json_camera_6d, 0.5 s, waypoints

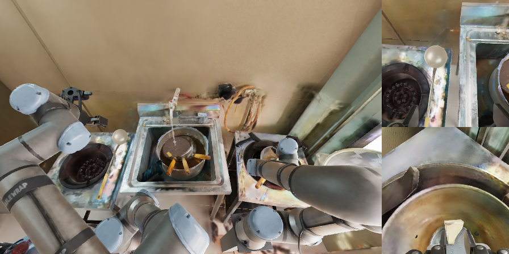R 553 183 992, 39 32 86, 63 59 -50, 25. L -413 -4 698, -5 22 97, 100 -5 7, 88. Camera 951, -1 -65 -76
{"right": {"position": [0.553, 0.183, 0.992], "rotation": [0.672, -0.741, -0.024, 0.632, 0.590, -0.503], "gripper": 0.025}, "left": {"position": [-0.413, -0.004, 0.698], "rotation": [-0.062, -0.975, 0.213, 0.997, -0.048, 0.067], "gripper": 0.088}}

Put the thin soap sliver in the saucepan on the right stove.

{"right": {"position": [0.388, 0.085, 1.033], "rotation": [0.490, -0.860, 0.141, 0.835, 0.417, -0.359], "gripper": 0.026}, "left": {"position": [-0.413, -0.004, 0.698], "rotation": [-0.062, -0.975, 0.213, 0.997, -0.048, 0.067], "gripper": 0.088}}
